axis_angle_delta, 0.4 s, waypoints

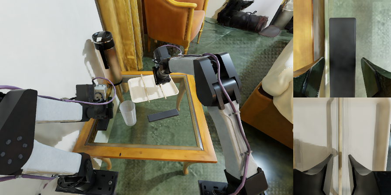R 528 7 41, 61 21 -76, 32 -95 0, 28. L 299 278 26, 71 3 -70, 3 -100 -1, 67. Camera -88 -2 567, 68 11 -73, 10 -99 -5

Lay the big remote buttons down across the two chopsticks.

right position: -0.1 0.0 -0.4; rotation: -0.23 0.95 0.19 0.5; gripper: 2.8
left position: -0.5 -0.1 -0.8; rotation: -0.13 0.99 -0.04 1.2; gripper: 6.8
